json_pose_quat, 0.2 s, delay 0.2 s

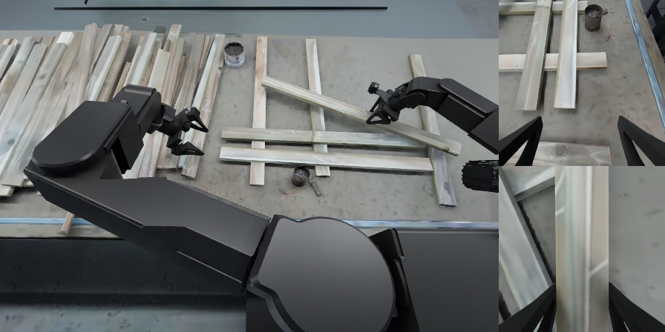R 547 -155 72, 16 37 -91, 90 -44 -2, 49. L 379 427 160, -3 -71 -70, -100 5 -1, 80. Camera -3 277 752, 45 1 -89, 1 -100 -1
{"right": {"position": [0.547, -0.155, 0.072], "rotation": [0.119, -0.830, -0.517, -0.170], "gripper": 0.049}, "left": {"position": [0.379, 0.427, 0.160], "rotation": [0.276, 0.634, -0.671, 0.268], "gripper": 0.080}}

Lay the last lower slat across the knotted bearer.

{"right": {"position": [0.563, -0.099, 0.083], "rotation": [0.138, -0.773, -0.595, -0.172], "gripper": 0.006}, "left": {"gripper": 0.081}}
